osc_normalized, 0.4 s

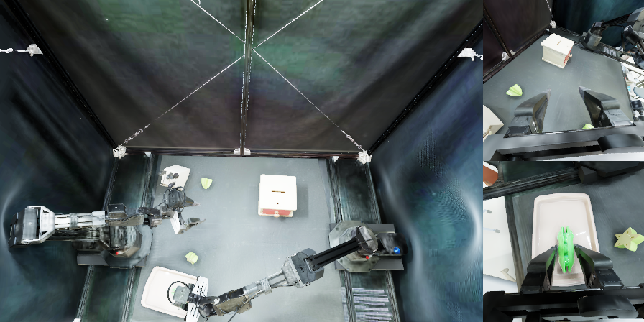R -193 217 24, 18 69 -71, 97 -25 0, 32. L 86 158 185, 24 -85 -46, -91 -36 21, 61. Camera -219 23 1232, 45 -2 -89, 1 -100 2

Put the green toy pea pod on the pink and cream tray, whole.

[-0.001, 0.001, 0.002, 0.000, 0.000, 0.000, 0.16, 0.000, 0.000, 0.000, 0.000, 0.000, 0.000, -1.00]
